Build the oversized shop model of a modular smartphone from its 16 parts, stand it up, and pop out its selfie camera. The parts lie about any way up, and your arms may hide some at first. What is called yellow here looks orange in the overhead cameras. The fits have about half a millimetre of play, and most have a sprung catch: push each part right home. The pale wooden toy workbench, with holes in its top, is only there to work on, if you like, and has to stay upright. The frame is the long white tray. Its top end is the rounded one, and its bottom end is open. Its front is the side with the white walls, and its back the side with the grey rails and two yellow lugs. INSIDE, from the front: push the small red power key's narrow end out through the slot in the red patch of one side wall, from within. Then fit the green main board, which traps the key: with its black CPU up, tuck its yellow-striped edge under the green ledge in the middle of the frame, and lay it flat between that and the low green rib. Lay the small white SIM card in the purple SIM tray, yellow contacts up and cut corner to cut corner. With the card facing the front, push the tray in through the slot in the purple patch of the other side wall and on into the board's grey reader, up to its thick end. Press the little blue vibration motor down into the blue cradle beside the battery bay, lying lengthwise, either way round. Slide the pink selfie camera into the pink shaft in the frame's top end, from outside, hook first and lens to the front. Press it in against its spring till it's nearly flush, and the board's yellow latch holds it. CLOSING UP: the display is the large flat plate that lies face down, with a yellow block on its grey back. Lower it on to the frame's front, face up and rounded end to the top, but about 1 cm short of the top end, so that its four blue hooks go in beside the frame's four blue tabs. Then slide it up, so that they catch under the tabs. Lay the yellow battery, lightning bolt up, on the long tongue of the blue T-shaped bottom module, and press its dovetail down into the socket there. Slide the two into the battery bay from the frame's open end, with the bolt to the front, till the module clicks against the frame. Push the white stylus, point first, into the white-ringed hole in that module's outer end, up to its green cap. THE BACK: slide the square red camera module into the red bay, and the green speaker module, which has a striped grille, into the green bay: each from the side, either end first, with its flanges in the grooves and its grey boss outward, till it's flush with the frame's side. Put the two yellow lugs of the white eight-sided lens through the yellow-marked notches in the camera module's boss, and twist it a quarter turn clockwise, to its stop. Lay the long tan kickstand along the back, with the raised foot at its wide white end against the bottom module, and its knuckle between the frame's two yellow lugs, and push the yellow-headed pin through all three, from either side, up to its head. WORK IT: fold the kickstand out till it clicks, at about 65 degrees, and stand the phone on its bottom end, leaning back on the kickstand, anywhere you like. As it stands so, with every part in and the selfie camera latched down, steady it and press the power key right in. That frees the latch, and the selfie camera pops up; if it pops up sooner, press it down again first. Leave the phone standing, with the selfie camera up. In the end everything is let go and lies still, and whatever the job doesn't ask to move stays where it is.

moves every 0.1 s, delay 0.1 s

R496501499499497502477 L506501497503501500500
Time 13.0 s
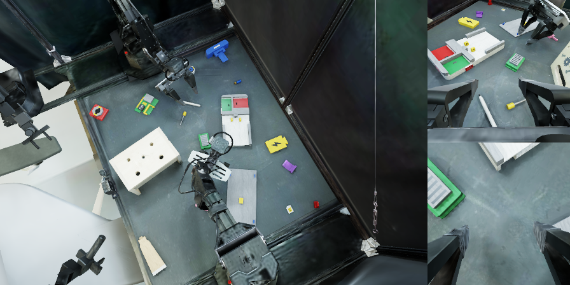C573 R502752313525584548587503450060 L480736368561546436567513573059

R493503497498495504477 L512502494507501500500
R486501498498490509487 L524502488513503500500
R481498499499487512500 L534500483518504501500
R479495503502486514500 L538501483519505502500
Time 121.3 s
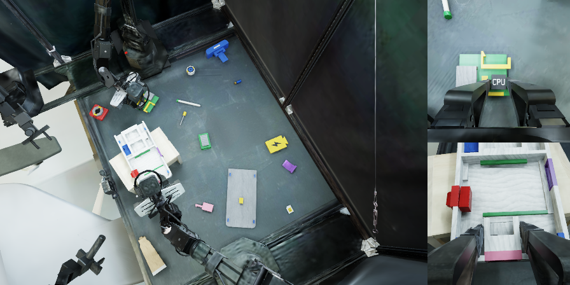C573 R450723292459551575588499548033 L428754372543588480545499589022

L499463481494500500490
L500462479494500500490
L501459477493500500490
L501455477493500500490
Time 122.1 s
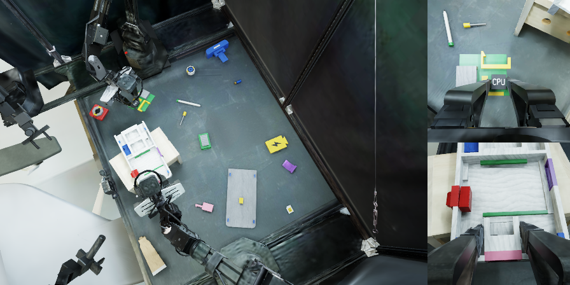C573 R450723292459551575588499548033 L429733362545585473544506589022

L501468482495500500490
L501467481496501501490
L502462478496501501490
L503456474495501500490
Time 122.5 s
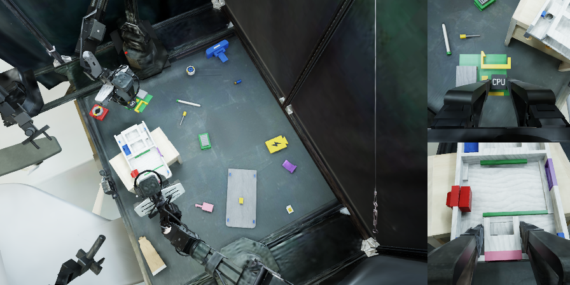C573 R450723292459551575588499548033 L429723357544585470545508589022

L502465479495501500490
L502466479496502500490
L503463475497503500490
L504459471497504500490
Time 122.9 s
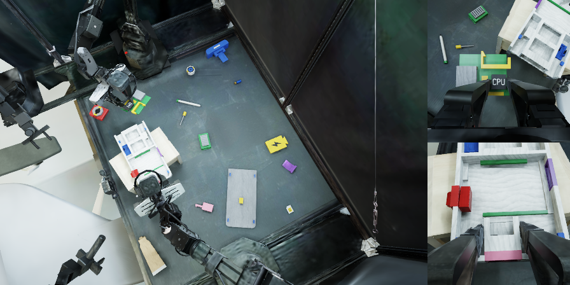C573 R450723292459551575588500548033 L430712350544584468546510588022

L505461468497505499490
L504463465497507499490
L504464465497508499490
L506471461497510499490
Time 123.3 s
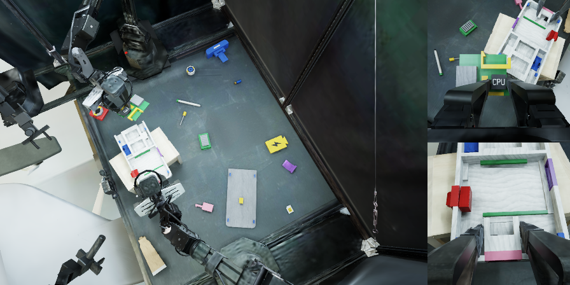C573 R450723292459551575588500548033 L432702340542584465552509585022

L506477458497513498490
L506482461497512498490
L506490461497513497490
L506497459497515497490
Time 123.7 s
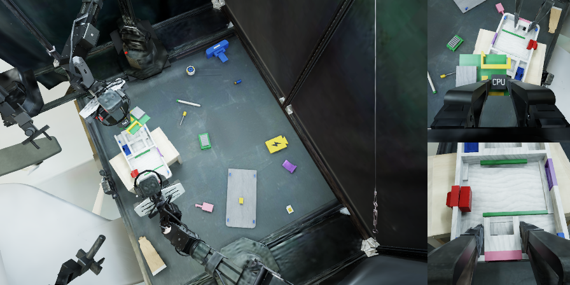C573 R450723292459551575588500548033 L434699328539583461564506576022

L505497465497513498490
L505499471497511498490
L504500472496512497490
L504503471496512497490
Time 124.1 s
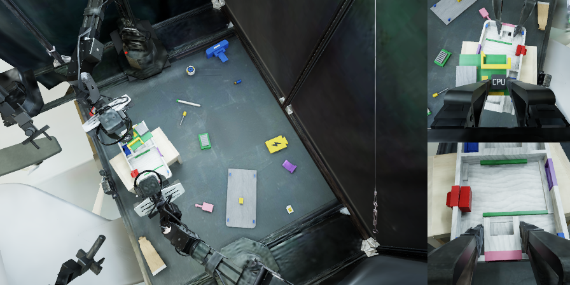C573 R450723292459551575588500548033 L435704317535583456576503565022

L503502471495512498490
L503496479496508499490
L503495483495506499490
L503496485495504498490
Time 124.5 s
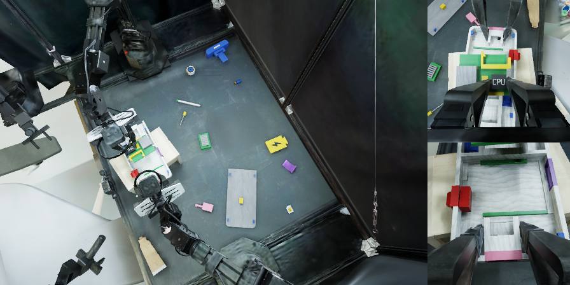C573 R450723292459551575588500548033 L436709310531583453583501556022

L502498485495505498490
L503499488496504498490
L503497491497504499490
L504495492497503499490
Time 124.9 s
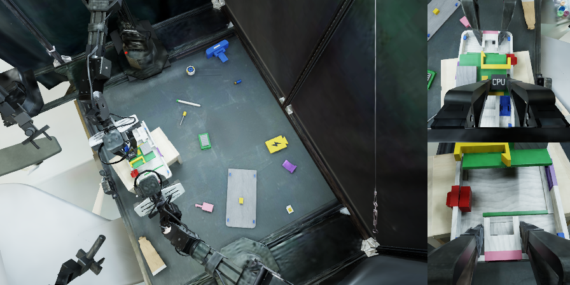C573 R450723292459551575588500548033 L437712306530581450585501553022

L503494494497502499490
L502495495497501499490
L501495495497501499490
L502496495496501499490
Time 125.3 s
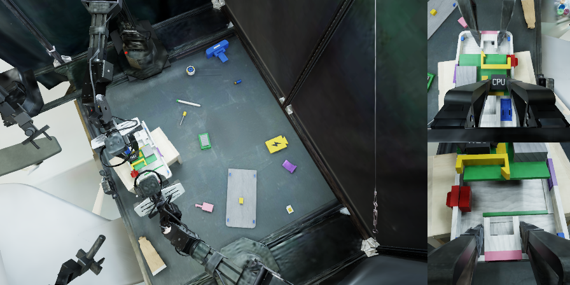C573 R450723292459551575588500548033 L437714305529581450586501551022

L503493496496501499490
L502490496496501500490
L502489496497501500490
L502489497497500500490
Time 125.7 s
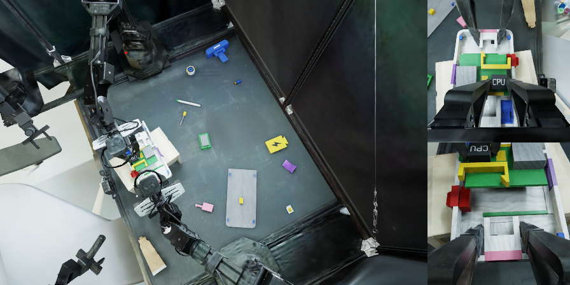C573 R450723292459551575588500548033 L438716305529581449586501551022

L502488496497501499490
L501488496497501499490
L501487496496501499490
L501487496496501499490
L501487496497501499490
L501488497497500500490
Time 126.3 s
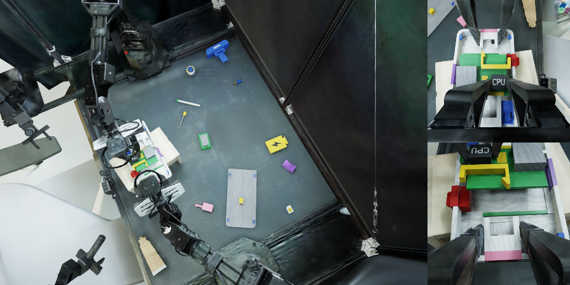C573 R450723292459551575588500548033 L438716305529581450586501551022

L501487497497500500490
L500486496496501500490
L500486496496501500490
L501487496496501499490
L501486496496501499490
L501487497497500500490
L501487497497500500490
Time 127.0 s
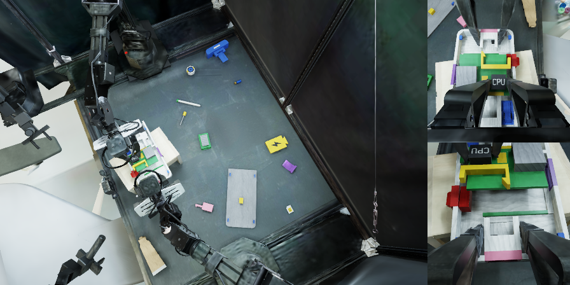C573 R450723292459551575588500548033 L438717305529581450586501551022

L500487496496501500490
L500487496496501500490
L500487496496501500490
L500486497496501499490
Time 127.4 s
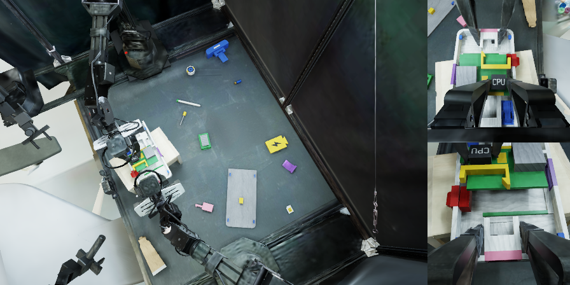C573 R450723292459551575588500548033 L438717305529581450586501551022

L500487497497501499490
L501488496496501499490
R500499501499500500490 L503488495495500499490
R500500501497500499490 L504490493494500498490
R500500502496500498490 L506492493494500498490
R499499501497500499490 L506492493494501498490
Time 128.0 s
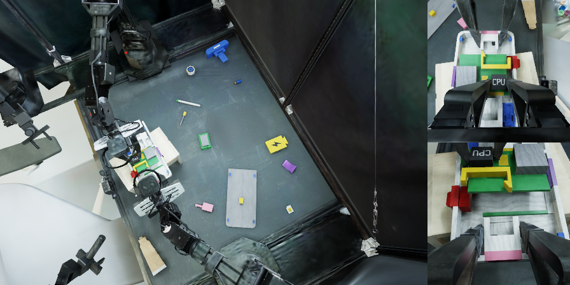C573 R450723292459553574587499549033 L439717304530580448586501551022

R499499501496501500490 L507493493495500498490
R500499501496501499490 L507493493494500498490
R500499501496501499490 L504492494495500498490
R499500501496500499490 L503489495496501498490
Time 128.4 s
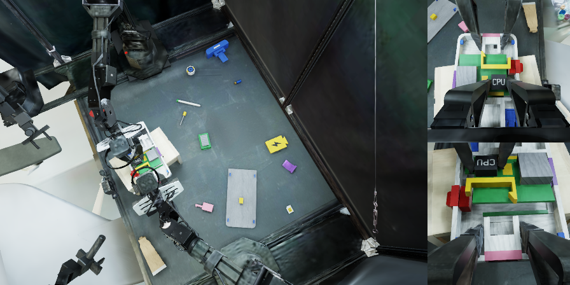C573 R450723292461557572587498549033 L440718303531578446586501551022

R500500502497501500490 L502489496497501499490
L502489497497501499490
L501488497497501499490
R500499502 L501488496496501499490
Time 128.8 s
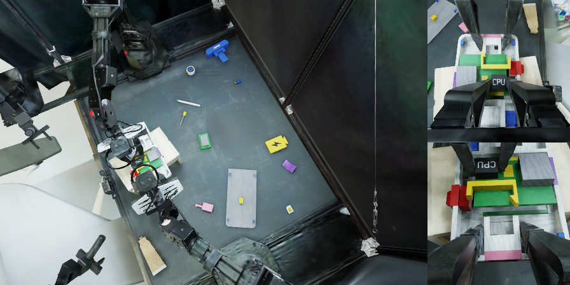C573 R450723292461559571588499548033 L441719303532578446586501551022

R500498502 L501487496496500499490
L501486496496500499490
L501487497497501499490
L500488497497501500490
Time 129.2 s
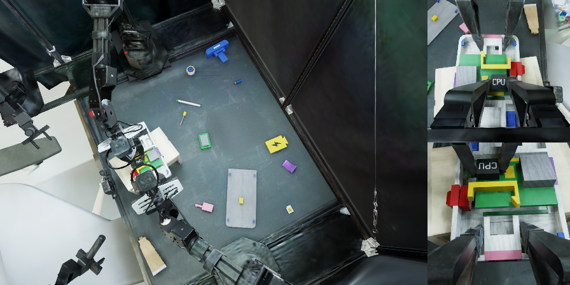C573 R450723292461560570588499548033 L441719303532577445586500551022

L500486496497501500490
L500488496497501500490
L501487496497501499490
L502486496496501499490
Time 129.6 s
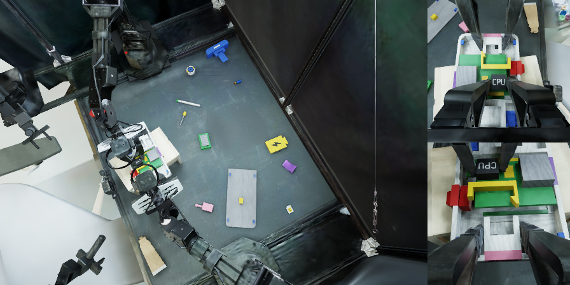C573 R450723292461560570588500548033 L441719303532578446586501551022

L501487496496501499490
L501486496496501499490
L501487496497501499490
L501486497497501499490
L501486496496500499490
L501486496496500499490
L501486496496501500490
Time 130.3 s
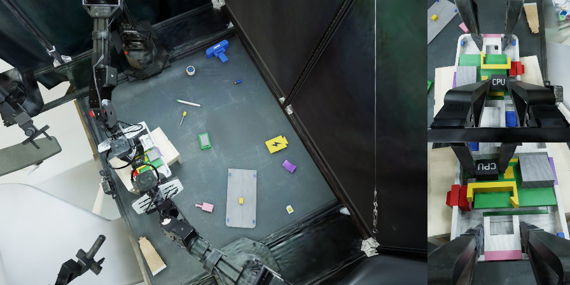C573 R450723292462560571588500548033 L441719303532577446586500551022

L500486496497501500490
L500487496497501500490
L501487496497501499490
L501486496496501499490
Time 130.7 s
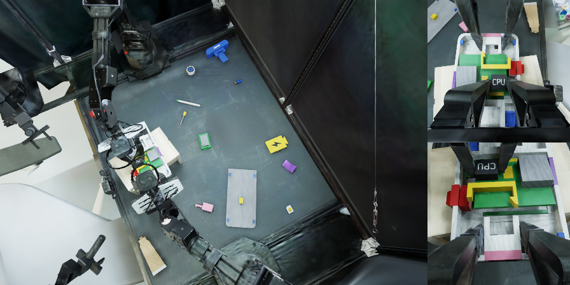C573 R450723292462560571588500548033 L441719303532578446586501552022

L501486496496501499490
L501488495496501499490
L501488495496501499490
L502492495497501499490
L501494496497500499490
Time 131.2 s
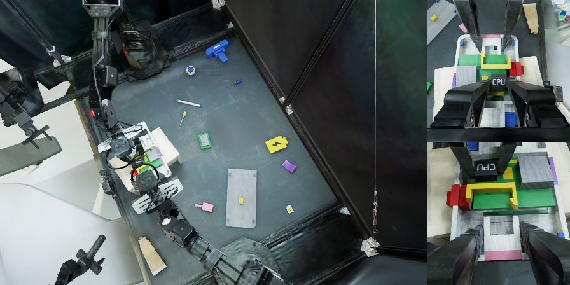C573 R450723292462560571588500548033 L441719303532577445586500551022

L502493495497500500490
L502493496497501500490
L501491496497501500490
L501489496497501499490
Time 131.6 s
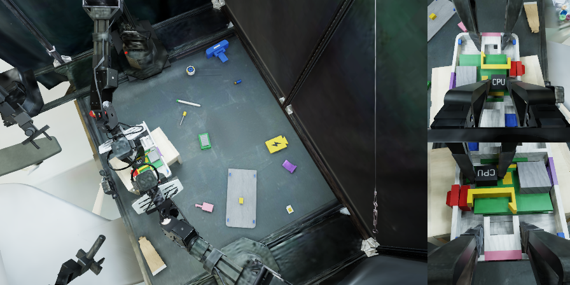C573 R450723292462560571588500548033 L441721303532578446586501551022

L501488496497501499490
L501487496496501499490
L501488496497501499490
L501488496497501499490
L501487496496501499490
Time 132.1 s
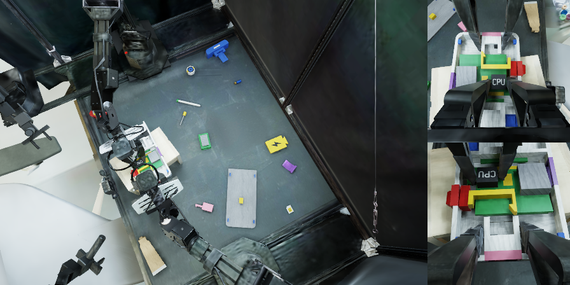C573 R450723292462560571588500548033 L441721303532578446586500551022

L500488496497500499490
L500488496497500499490
L501488496497501499490
L500486496496501500490
L500486496496501500490
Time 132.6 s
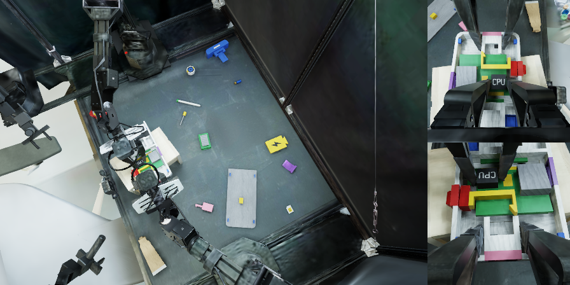C573 R450723293462560571588499548033 L441722303533578446586500552022

L500486496496501500490
L500486496496501500490
L499486496497501499490
L499487497497501499490
L498487498
L498487499498501500490
L497488501499502501490
L496488503500502502490
L496488503
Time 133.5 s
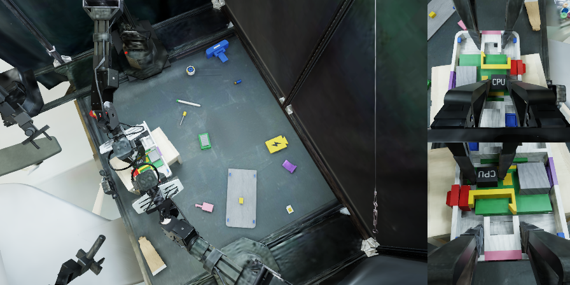C573 R450723293462560571588499548033 L441722303531578447586500551022

L497487501
L497487500498501501490
L498486499
L498488499
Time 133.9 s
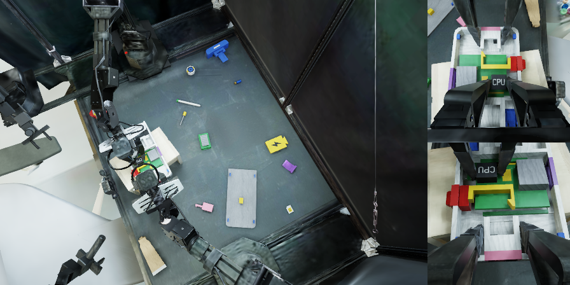C573 R450723293462560571588499548033 L440722304530580448586500550022

L499487498
L499488497
L499487497
L498487498
L499487498
L499487497
L499488497
L499488497
L499487498
L499487497
L499488497
L499488497
L499488498
L499487497
L499487497
L499488498
L500489497500500501490
L500490497503500503490
L499492497507500505490
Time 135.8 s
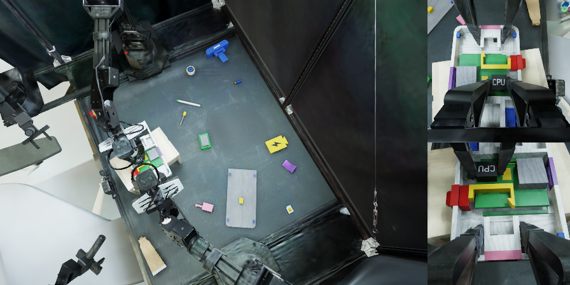C573 R450723293462559571588500548033 L440722305529581450586500550022

L498494496509500507490
L499493496506500505490
L499492496502500503490
L498492496
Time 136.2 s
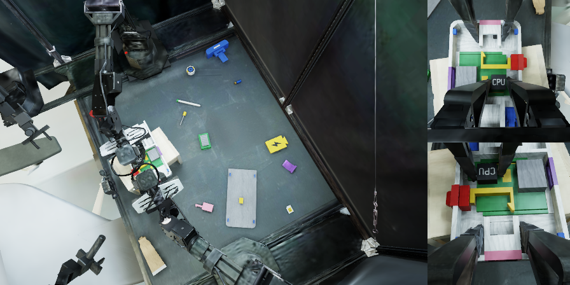C573 R450722293462559571588500548033 L440723305524588459586500551022

L499492497
L499492497
L499492496
L499492496
L499491496
L500491497
L499491496
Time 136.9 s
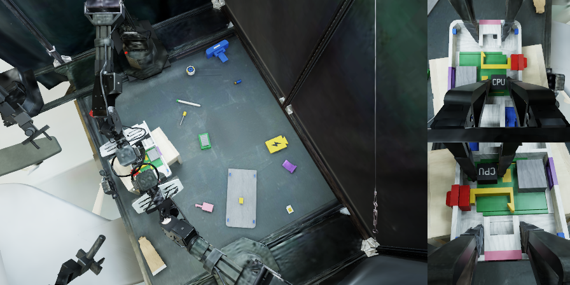C573 R450722293462559571588500548033 L440722305524588460586500551022

L500493497
L500492497
L500493497
L500492497
L500492497
L500492497
L500492497
L500492497
L500492497
L500492497
L499493497
L500493498
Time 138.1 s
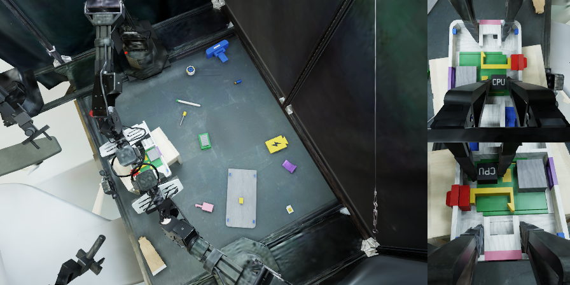C573 R450722293461559571588500548033 L440722305523589460586501551022

R500502500 L501495498
L500494498
L500495498
L500494498
L500494498
L500495498
R500502500 L500495498
L501494498
L500494498
L501495498
L500495498
L500495498498500500514
L500494498498500500509
L500494498498500500507
L501495498
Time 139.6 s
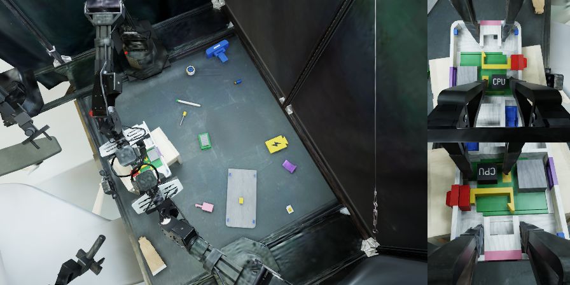C573 R450723292462560570588500548033 L440722305523589460586501551031

L500495498
L500495498
L500491500
L498486501
L497479504
L495475506
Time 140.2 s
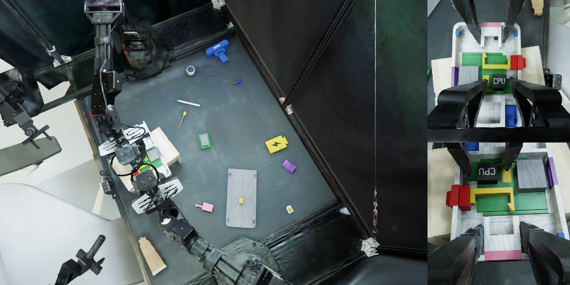C573 R450723292462560570588500548033 L440720305523588459586501551031

L495478506
L495483504
L496489502
L497493500
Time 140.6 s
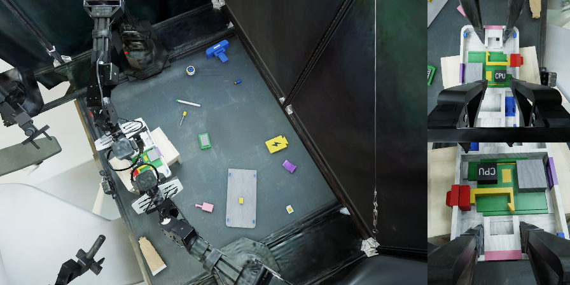C573 R450723292462560571588500548033 L439714307523588459586501552031

L496496499
L496497499
L497497499
L497497499
L497497499
L497497500
L498497499
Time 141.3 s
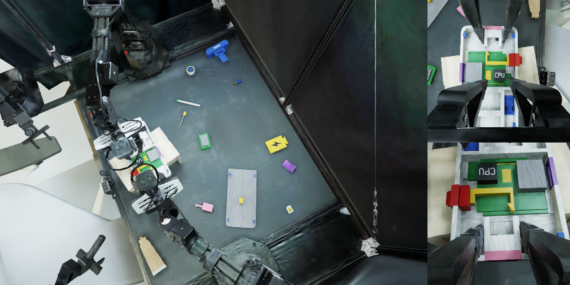C573 R450723292462560571588500548033 L439713307523588459586502551031

hold
hold
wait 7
R500500500499500500514 L507500507502501499518
R500500500500500500512 L514500514504502498518
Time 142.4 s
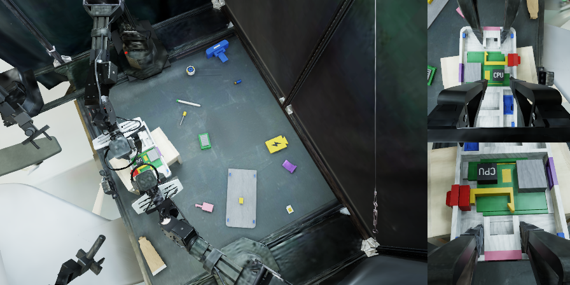C573 R450723292462560570588499548033 L438713307523588458586501550035

R501497499500500500510 L525502524506501498510
R501494497 L531505531507500498500
R502494497 L532507531507499499500
R503490497 L531508532508500499500
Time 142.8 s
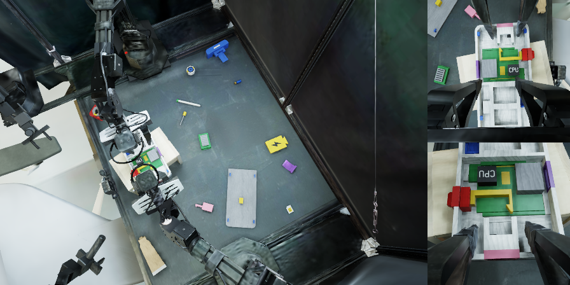C573 R451721292461559571587499549044 L445711313525589461588496547048

R503487497 L531509534509500499500
R504484497 L532510535509500500500
R501488499 L522509526506498501500
R504489510503501502495 L522510526506498501500
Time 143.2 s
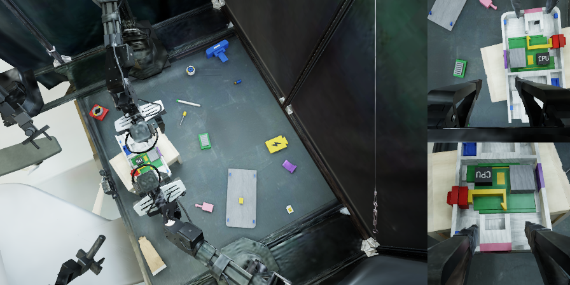C573 R453717291462560571587498549044 L455711323526591467589491545048

R509488522506501502495 L524511529507499501500
R514486529507502501500 L529512534509499501500
R512492522505502500500 L523511526507498501500
R514492523505501500500 L520511524506498501500
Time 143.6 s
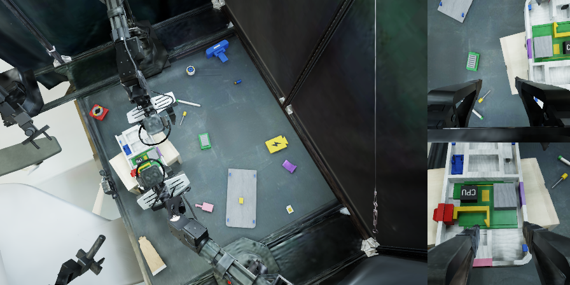C573 R457713297462555575588496548040 L463712331526593473589487543048

R517492527506500500500 L520512526506499502500
R524492534507501500500 L525512530507498502500
R519496526504502500500 L521512525506497502500
R520499522503500498500 L520513525506498503500
